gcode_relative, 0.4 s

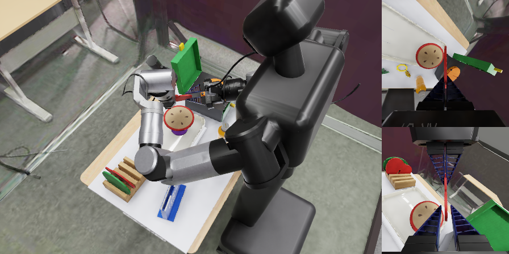R 367 -67 236, 84 48 -26, 54 -69 48, 25. L 404 -15 268, 17 -46 -87, 54 -69 48, 6. Camera -57 585 1182, 29 -47 -84, -85 -53 0

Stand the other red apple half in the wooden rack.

T1 G91 G1 X-36.5 Y-29.7 Z6.8 A0.6 B2.3 C-1.9 S99.8
T2 G91 G1 X1.0 Y13.0 Z-2.7 A1.5 B-0.6 C-1.5 S0.0
